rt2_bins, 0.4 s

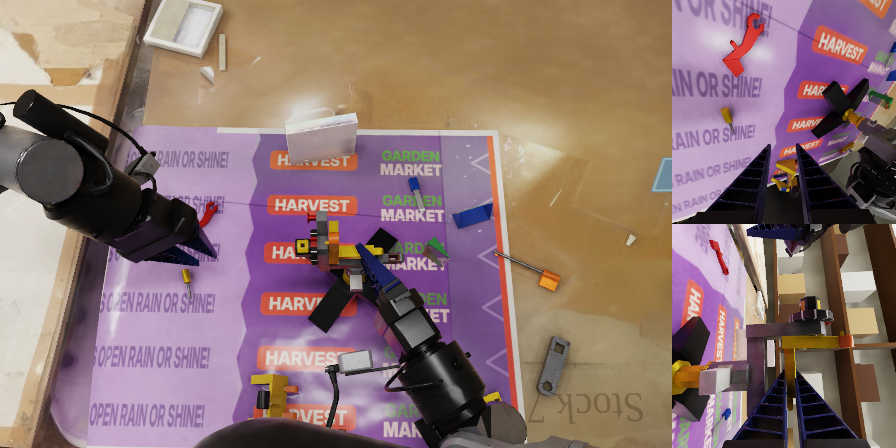R 375 11 151, 68 73 1, 0 -1 100, 11. L 337 234 96, 4 -49 -87, 41 -79 46, 31. Camera 153 -4 862, 34 7 -94, 21 -98 0

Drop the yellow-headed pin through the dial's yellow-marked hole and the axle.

0 128 128 128 128 128 128 255 126 152 110 180 155 132 177
